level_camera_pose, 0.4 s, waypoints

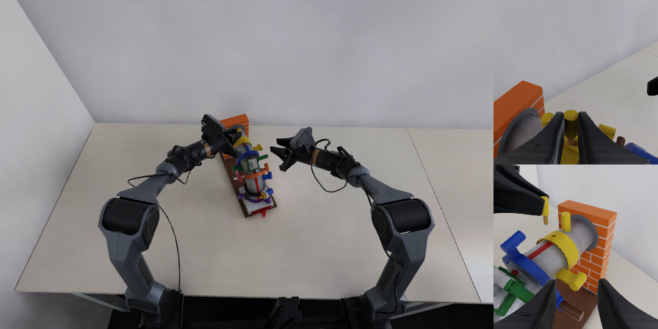R 97 714 569, -78 29 55, 58 0 82, 32. L -35 689 599, 67 29 68, 72 -1 -70, 10. Camera 929, 0 82 57, 100 0 0
R524679392422529555558500582032 L491672400567529568572499430010

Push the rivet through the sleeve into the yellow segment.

R524679392422529555558500582033 L494673401569528567569501428000
